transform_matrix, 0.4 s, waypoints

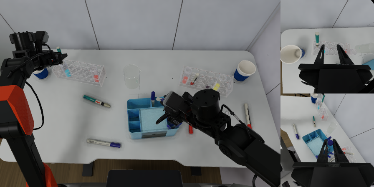R 280 -79 258, 62 63 -47, 78 -52 34, 15. L 531 343 165, 74 -26 -63, -16 -96 21, 38. Camera 5 -5 853, 45 1 -89, 1 -100 -1
right matrix: 0.033 0.784 0.620 0.280 0.582 -0.519 0.626 -0.079 0.812 0.340 -0.474 0.258; gripper: 0.015
left matrix: 0.658 -0.164 0.735 0.531 0.049 -0.965 -0.258 0.343 0.752 0.206 -0.627 0.165; gripper: 0.038

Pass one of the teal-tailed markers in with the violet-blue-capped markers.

right matrix: 0.248 0.748 0.615 0.310 0.565 -0.628 0.535 -0.073 0.787 0.215 -0.579 0.257; gripper: 0.000
left matrix: 0.554 -0.176 0.813 0.550 -0.066 -0.983 -0.169 0.380 0.830 0.040 -0.557 0.158
